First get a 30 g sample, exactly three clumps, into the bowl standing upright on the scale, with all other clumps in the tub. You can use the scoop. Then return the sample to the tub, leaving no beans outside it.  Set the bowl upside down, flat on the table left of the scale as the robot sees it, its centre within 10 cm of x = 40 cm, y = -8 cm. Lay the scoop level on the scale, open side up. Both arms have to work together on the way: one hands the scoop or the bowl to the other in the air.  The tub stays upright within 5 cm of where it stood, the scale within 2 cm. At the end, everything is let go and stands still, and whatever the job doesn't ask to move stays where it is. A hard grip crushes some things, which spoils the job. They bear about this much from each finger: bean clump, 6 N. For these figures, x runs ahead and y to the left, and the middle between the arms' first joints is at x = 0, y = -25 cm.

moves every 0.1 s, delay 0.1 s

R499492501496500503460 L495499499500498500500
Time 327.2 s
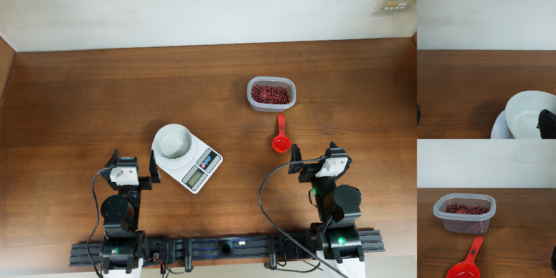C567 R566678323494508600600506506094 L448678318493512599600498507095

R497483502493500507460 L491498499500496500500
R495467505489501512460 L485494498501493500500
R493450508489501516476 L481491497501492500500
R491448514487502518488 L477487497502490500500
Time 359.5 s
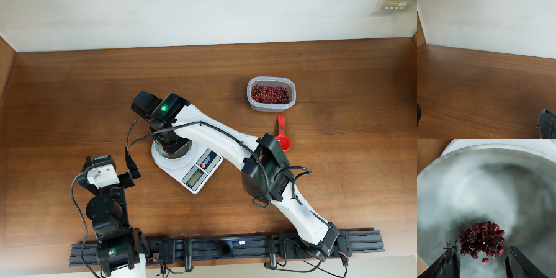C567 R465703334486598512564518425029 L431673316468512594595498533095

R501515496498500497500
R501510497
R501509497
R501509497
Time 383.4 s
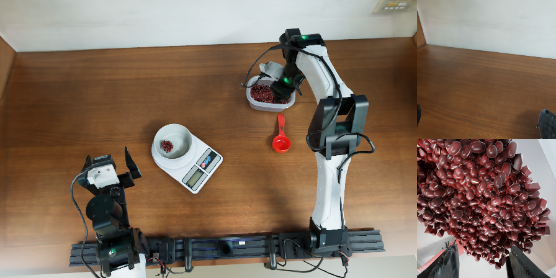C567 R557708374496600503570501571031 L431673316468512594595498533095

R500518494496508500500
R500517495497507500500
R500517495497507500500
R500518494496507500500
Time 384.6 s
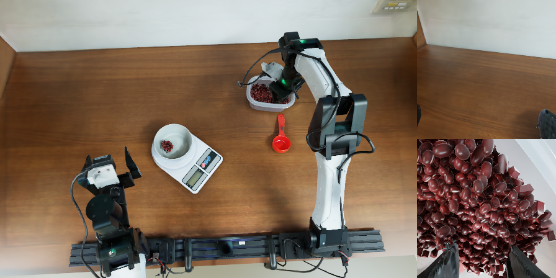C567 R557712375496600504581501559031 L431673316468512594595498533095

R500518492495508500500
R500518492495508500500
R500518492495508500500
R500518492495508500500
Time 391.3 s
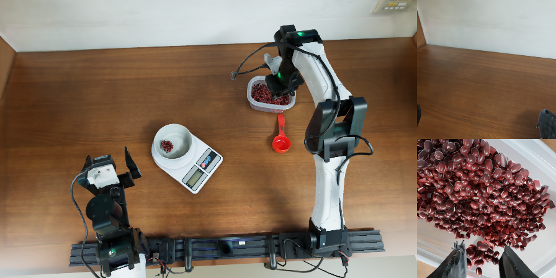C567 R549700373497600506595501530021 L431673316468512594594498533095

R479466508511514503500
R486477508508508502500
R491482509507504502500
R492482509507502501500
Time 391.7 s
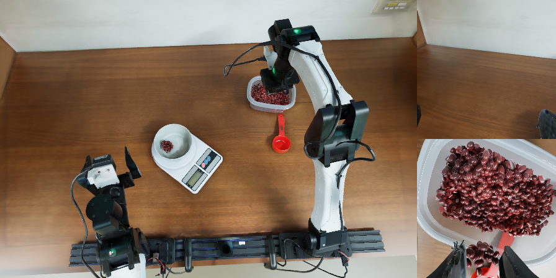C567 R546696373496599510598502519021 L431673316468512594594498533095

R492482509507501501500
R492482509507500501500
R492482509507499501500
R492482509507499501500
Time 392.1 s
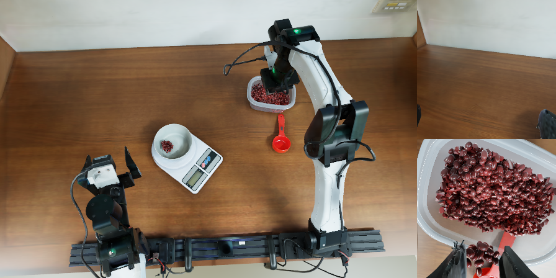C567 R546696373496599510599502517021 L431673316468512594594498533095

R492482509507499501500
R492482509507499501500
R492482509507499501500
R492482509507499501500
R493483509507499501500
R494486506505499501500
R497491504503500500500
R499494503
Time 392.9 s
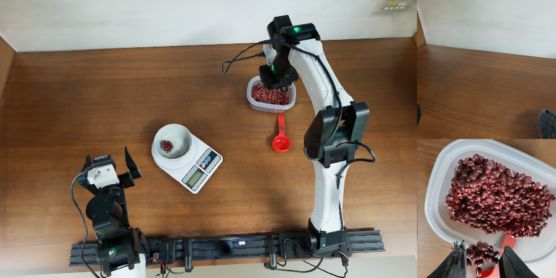C567 R544692375495599514598502518021 L431673316468512594594498533095

R499496502
R499498501
hold
hold
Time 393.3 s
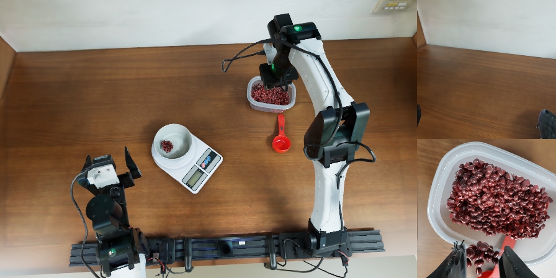C567 R544691375495599515598502518021 L431673316468512594594498533095

R488497493500497499500
R477495487499494499500
R467494480498492499500
R464496475497491499500
R466499473497491498500
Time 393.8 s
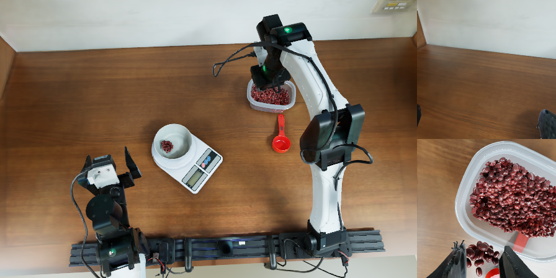C567 R536689372494599516597502525021 L431673316468512594594498533095

R467503472496492498500
R467504472496492497500
R467505473496492497500
R480505480496495498500
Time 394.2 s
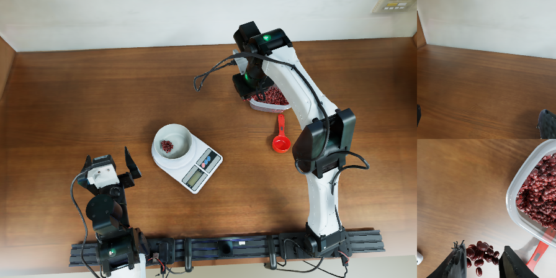C567 R523688364493599514594502535021 L431673316468512594594498533095

R480505480497495498500
R478504478497495498500
R470504474497493498500
R478504479498494499500
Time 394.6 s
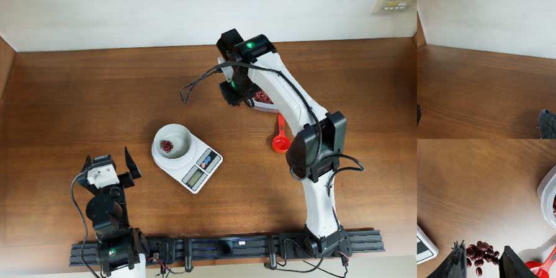C567 R512688357493599512590501543021 L431673316468512594594498533095

R479504480498494499500
R477503480498494499500
R470503478499493499500
R465503475499492500500
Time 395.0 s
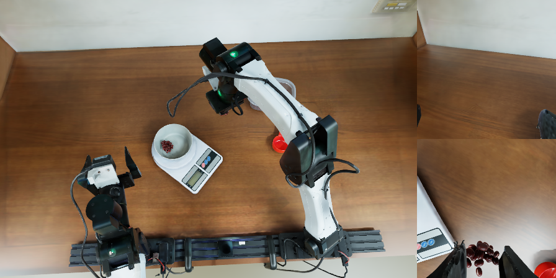C567 R505688351492599511587501549021 L431673316468512594594498533095

R465503477500492500500
R466502479500492500500
R477502487500495500500
R476505487500495500500
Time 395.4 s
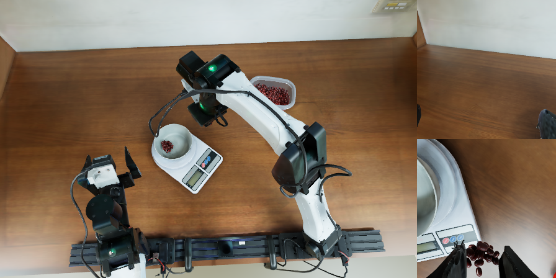C567 R491686341489599512580502559021 L431673316468512594594498533095

R473511485499494500500
R465512481499492500500
R473513486499494500500
R473520487498495500500
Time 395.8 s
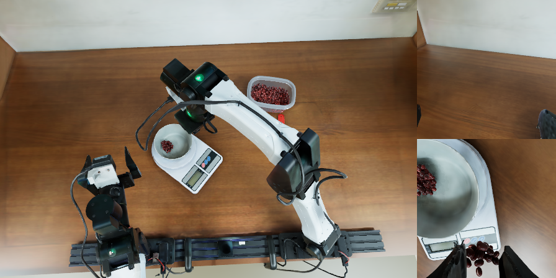C567 R484684336486598513576503565021 L431673316468512594594498533095

R471525487498495500500
R470528485498494499500
R475536485496494497500
R482543490495496495500
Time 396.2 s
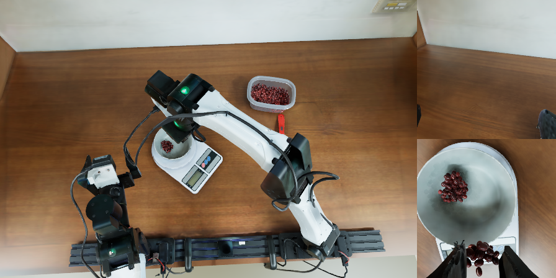C567 R475686330483598513571503570021 L431673316468512594594498533095

R491549496493498493500
R496551498492499492500
R498544499493500493500
R498537499495500495500
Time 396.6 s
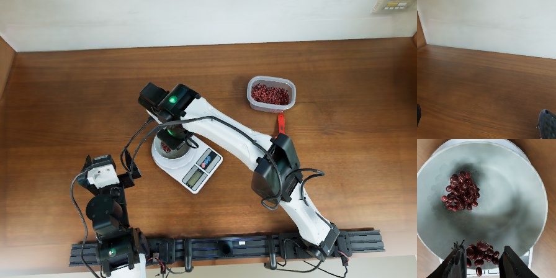C567 R472696329488599509570502571021 L431673316468512594594498533095

R498531499496500496500
R498530499495500496500
R500533498495500495500
R500532497495500495500
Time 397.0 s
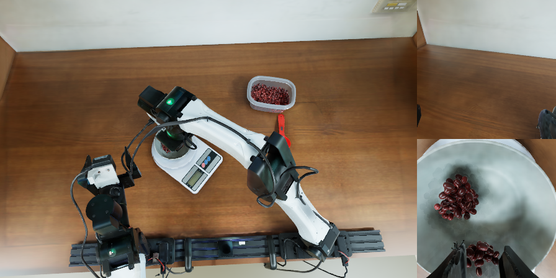C567 R472700329489599508570502571021 L431673316468512594594498533095

R501529497495500496500
R500528497495500496500
R501530497495500496500
R501530497495500496500
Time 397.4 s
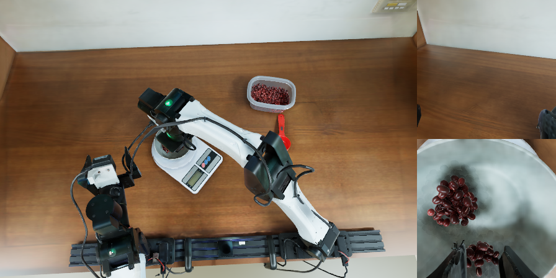C567 R472703329491599506570502571021 L431673316468512594594498533095

R501526497496500496500
R501524497496500496500
R501524497496500496500
R501523497496500497500
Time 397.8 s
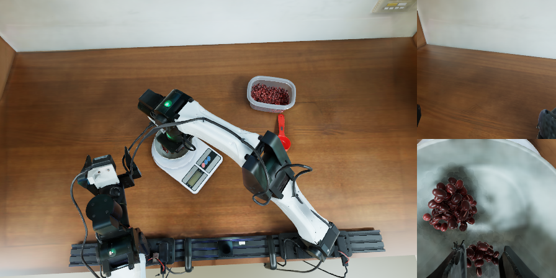C567 R472705329492599506570502571021 L431673316468512594594498533095

R501521497496500497510
R501521497496500497510
R501521497496500497505
R501521497496500497500
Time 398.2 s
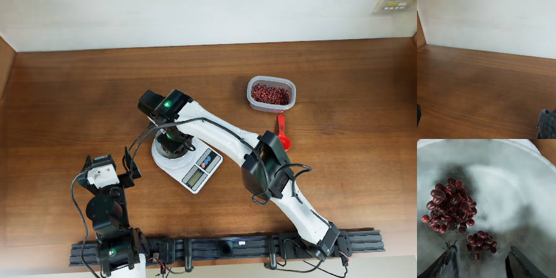C567 R472705329492599506570502571030 L431673316468512594594498533095

R501520497496500497500
R501520497496500497500
R501517497497500497500
R501513498498500498500
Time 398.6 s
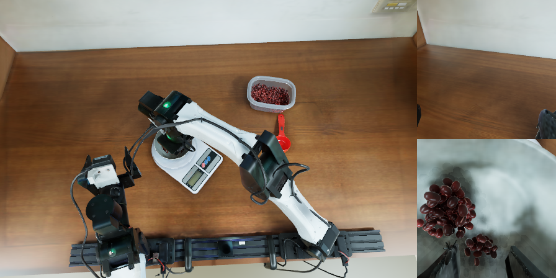C567 R472707329493600505570501571030 L431673316468512594594498533095

R500512498498500498500
R500512498497500498500
R500512498497499498500
R501512498497499498500
R501512497498499498500
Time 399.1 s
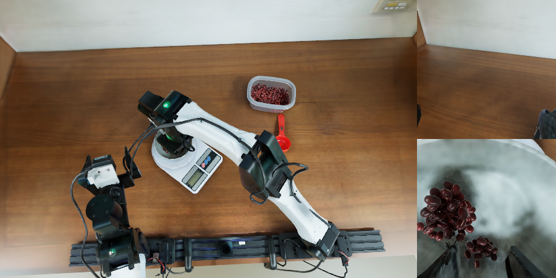C567 R471707329493600505570501571030 L431673316468512594594498533095

R502512497498500498500
R502512497497500498500
R502512497497499498500
R502512497497499498500
R502512497497500498500
R502512497498500498500
R502512497498499498500
R503512497497499498500
R503512496497500498500
R503512497497500498500
R503512497497499497500
R503512497497499497500
R502512497498499498500
R502512498498500498500
R503512497497500497500
R503512496497499498500
R502512497497499498500
R502512496497499498500
R503512497497500498500
R503512497497500497500
R503498497499499500500
R502484497501499502500
R506465499503500505500
R509447501505501507500
R521447507504504506500
R531459514502506503500
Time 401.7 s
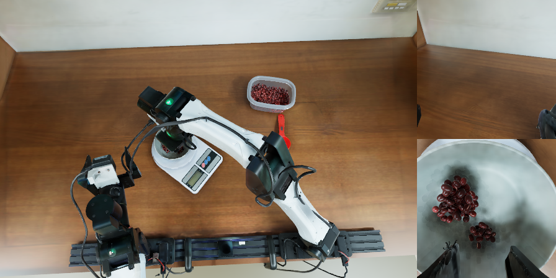C567 R472698329488599508570502571030 L431673316468512594594498533095

R533477517499507500500
R539490521498508499500
R540493522498508499500
R543492521498508499500
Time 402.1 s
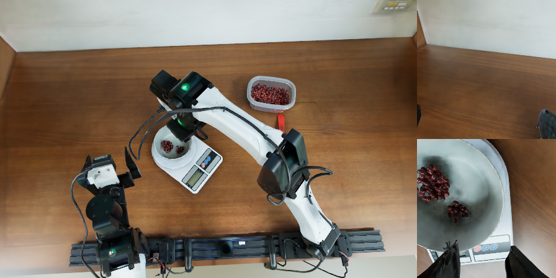C567 R481691334489599510576502565030 L431673316468512594594498533095

R535493515499505499500
R536496513498505499500
R538498514498505499500
R544498518498507499500
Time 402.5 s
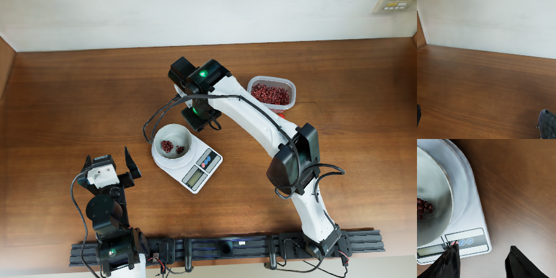C567 R491689341491599510581502559030 L431673316468512594594498533095

R534497513498505499500
R533497512498504500500
R536498513498505500500
R542498515498506500500
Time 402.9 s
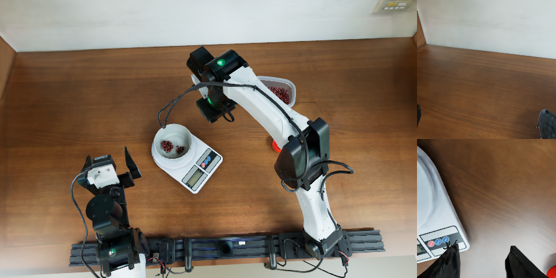C567 R501689347492599510585501552030 L431673316468512594594498533095

R535497511498505500500
R534497511499504500500
R535497511499504500500
R541498514499506500500
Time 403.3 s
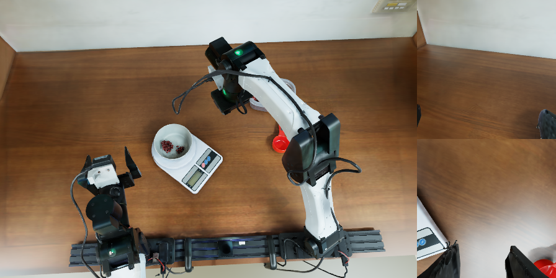C567 R511689354494599510589501545030 L431673316468512594594498533095

R536498511499505500500
R536498511499505501500
R537498512499505501500
R542498515500506501500
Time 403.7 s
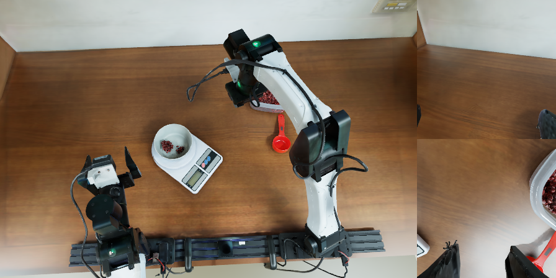C567 R523689360495599510593501538030 L431673316468512594594498533095

R532498511500504501500
R530498512500504501500
R532499515501505501500
R538499519502506501500
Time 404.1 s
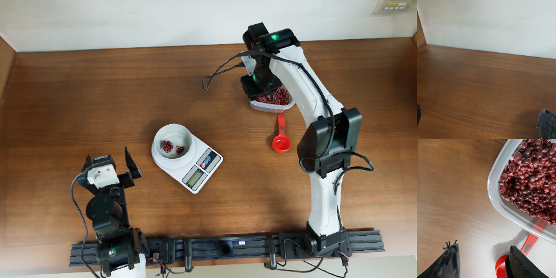C567 R532689364496599511595501532030 L431673316468512594594498533095

R532501515500505501500
R528506515500504501500
R524511514499504501500
R524516512497504500500
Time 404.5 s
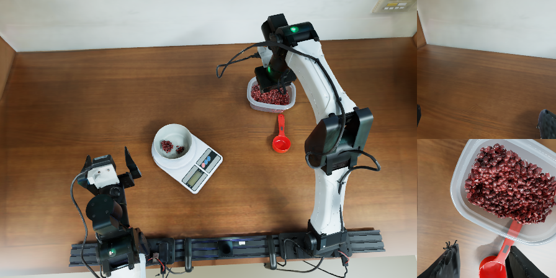C567 R542686370496599515597500524030 L431673316468512594594498533095

R524516513497504500500
R520514511498503500500
R514511506
R512513504497502500500
